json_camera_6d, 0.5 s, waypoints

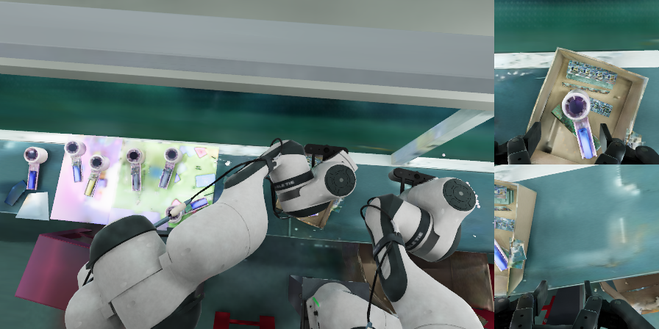R 425 148 972, 0 25 97, 97 25 -6, 48. L 214 45 1023, 5 3 100, 99 11 -5, 72. Camera 1181, 0 -25 -97
{"right": {"position": [0.425, 0.148, 0.972], "rotation": [0.257, -0.936, 0.238, 0.966, 0.250, -0.061], "gripper": 0.048}, "left": {"position": [0.214, 0.045, 1.023], "rotation": [0.110, -0.994, 0.023, 0.993, 0.108, -0.049], "gripper": 0.072}}

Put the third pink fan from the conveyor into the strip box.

{"right": {"position": [0.425, 0.148, 0.972], "rotation": [0.259, -0.936, 0.239, 0.966, 0.251, -0.062], "gripper": 0.048}, "left": {"position": [0.194, 0.055, 1.005], "rotation": [0.124, -0.992, 0.036, 0.992, 0.123, -0.028], "gripper": 0.072}}
